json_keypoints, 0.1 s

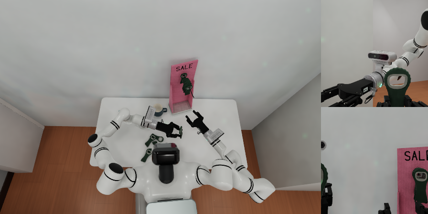R 363 -170 370, 82 57 3, 57 -82 2, 51. L 245 -87 395, -31 -94 -14, -95 31 1, 29. Camera -107 21 1411, 46 0 -89, -3 -100 -1
{"right": {"points": [264.9, -238.5, 365.6, 343.2, -141.0, 369.1, 383.5, -198.9, 370.4]}, "left": {"points": [281.9, 26.1, 411.9, 221.7, -79.3, 395.4, 268.5, -94.4, 394.6]}}

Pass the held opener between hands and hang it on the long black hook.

{"right": {"points": [221.8, -250.8, 375.6, 267.6, -134.6, 366.6, 324.2, -178.9, 369.4]}, "left": {"points": [281.7, 26.2, 412.0, 235.6, -83.8, 395.1, 254.6, -89.9, 394.9]}}
